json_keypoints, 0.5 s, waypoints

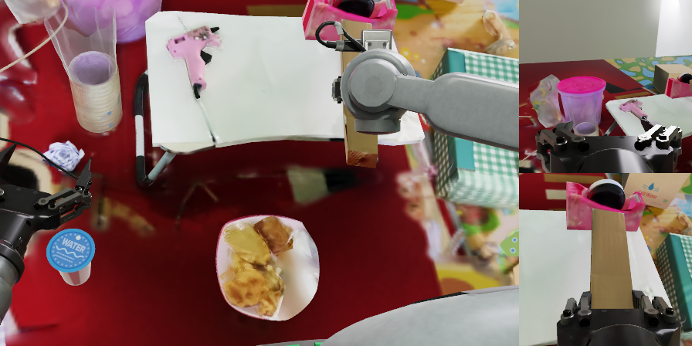R 617 -144 290, 58 -25 -77, -14 -97 21, 51. L 424 340 394, 93 -24 -27, -24 -97 1, 97. Camera 3 205 1080, 49 -17 -86, -9 -99 15
{"right": {"points": [547.0, -114.2, 382.8, 621.9, -109.6, 282.8, 612.2, -178.3, 297.4]}, "left": {"points": [311.7, 367.8, 426.5, 409.6, 283.0, 394.6, 437.9, 396.1, 393.7]}}

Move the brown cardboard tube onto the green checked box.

{"right": {"points": [563.0, -314.7, 380.7, 636.9, -314.7, 281.5, 629.0, -373.0, 293.9]}}
